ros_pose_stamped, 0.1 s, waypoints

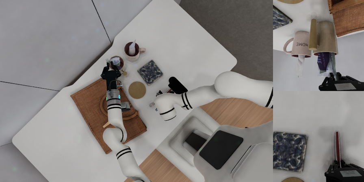R 279 -45 13, 1 -22 -98, -100 1 -1, 12. L 578 40 162, 75 -59 -31, 60 80 -6, 13. Camera 369 82 916, 5 -5 -100, -73 -69 0
right_pose: {position: {x: 0.2790, y: -0.0446, z: 0.0125}, orientation: {x: 0.700, y: -0.706, z: 0.079, w: 0.074}}
right_gripper: {position: 0.0117}
left_pose: {position: {x: 0.5780, y: 0.0404, z: 0.1621}, orientation: {x: 0.240, y: 0.772, z: -0.211, w: 0.550}}
left_gripper: {position: 0.0135}

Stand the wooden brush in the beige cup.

right_pose: {position: {x: 0.2781, y: -0.0429, z: 0.0320}, orientation: {x: 0.700, y: -0.706, z: 0.078, w: 0.075}}
right_gripper: {position: 0.0000}
left_pose: {position: {x: 0.5647, y: 0.0500, z: 0.1758}, orientation: {x: 0.239, y: 0.772, z: -0.209, w: 0.551}}
left_gripper: {position: 0.0134}
